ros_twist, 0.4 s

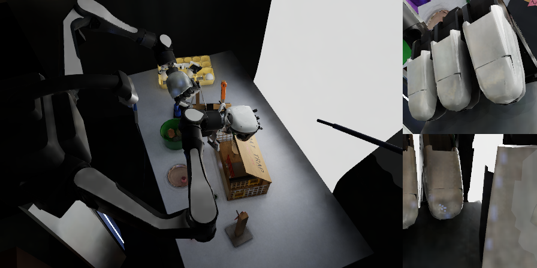R 455 -35 223, 23 62 -75, -96 26 -7, 17, tips 34 93 68, 35 49 73, 22 72 5, 35 72 -11, 51 70 -24. L 382 224 143, -9 3 -100, -10 -99 -2, 44, tips 36 -107 74, 37 -37 75, 19 -71 12, 34 -70 -2, 41 -78 -26. Camera 122 -570 1023, 22 56 -80, 93 -37 0

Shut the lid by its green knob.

right_twist: {linear: {x: -0.082, y: 0.019, z: -0.104}, angular: {x: -0.01, y: -0.10, z: 0.00}}
right_gripper: {position: 0.000}
right_thumb: {thumb_x: 0.000, thumb_y: 0.000, thumb_z: 0.000}
right_index: {index_x: 0.000, index_y: 0.000, index_z: 0.000}
right_middle: {middle_x: 0.000, middle_y: 0.000, middle_z: 0.000}
right_ring: {ring_x: 0.000, ring_y: 0.000, ring_z: 0.000}
right_little: {little_x: 0.000, little_y: 0.000, little_z: 0.000}
left_twist: {linear: {x: 0.008, y: 0.104, z: -0.006}, angular: {x: -0.02, y: -0.10, z: 0.48}}
left_gripper: {position: 0.055}
left_thumb: {thumb_x: -0.001, thumb_y: -0.007, thumb_z: 0.001}
left_index: {index_x: 0.000, index_y: 0.006, index_z: 0.002}
left_middle: {middle_x: 0.000, middle_y: 0.000, middle_z: 0.000}
left_ring: {ring_x: 0.000, ring_y: 0.000, ring_z: 0.000}
left_little: {little_x: 0.000, little_y: 0.000, little_z: 0.000}
